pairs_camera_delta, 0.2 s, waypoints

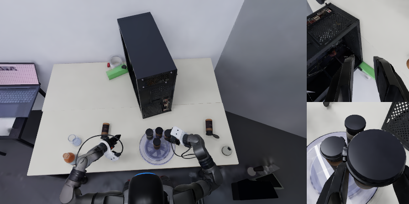R 78 176 1010, -75 -7 66, 40 -84 37, 41. L -191 185 995, 46 -31 83, -70 45 55, 24. Camera 1117, -1 -47 -88

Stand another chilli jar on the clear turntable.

R: position x=+1 y=+17 z=+47 rotation rx=-4.6 ry=+1.2 rz=+1.7 grip=-41 | L: position x=-51 y=-2 z=+36 rotation rx=+0.9 ry=-17.6 rz=+14.0 grip=+22
